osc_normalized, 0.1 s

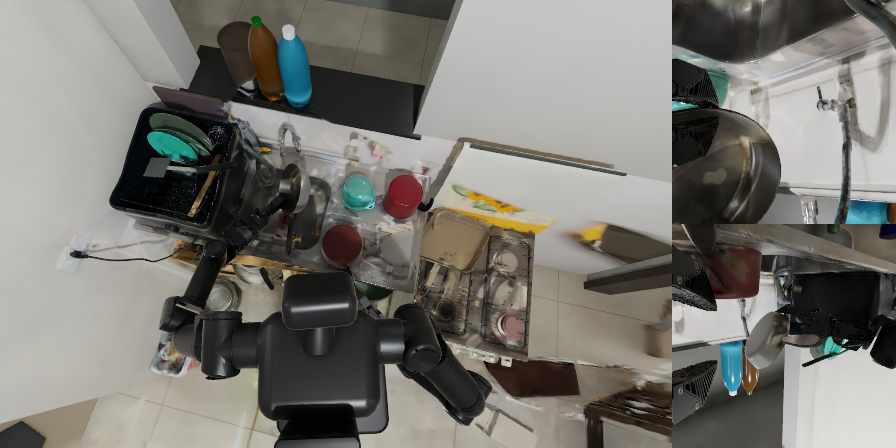R 176 -109 227, 81 55 23, -22 -8 97, 50. L 536 144 258, 70 -70 -16, 3 -20 98, 10. Camera 20 -44 1450, 32 0 -95, -3 -100 -1

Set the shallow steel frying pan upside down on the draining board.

[0.016, 0.033, 0.046, 0.031, -0.012, 0.026, -0.06, -0.014, -0.020, 0.058, -0.112, -0.046, -0.009, 1.00]
